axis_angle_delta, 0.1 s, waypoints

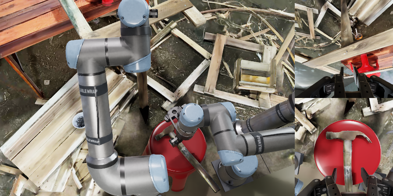R 177 -65 396, 0 0 -100, 26 -97 0, 60. L 546 -2 828, 60 -22 -77, 35 94 0, 26. Camera -109 200 1606, 40 -14 -91, -34 -94 0

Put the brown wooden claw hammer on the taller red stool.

right position: -0.1 -0.2 1.7; rotation: -0.81 0.11 0.58 0.1; gripper: 6.0
left position: 0.0 0.0 0.0; rotation: -0.01 -1.00 -0.07 0.4; gripper: 2.5
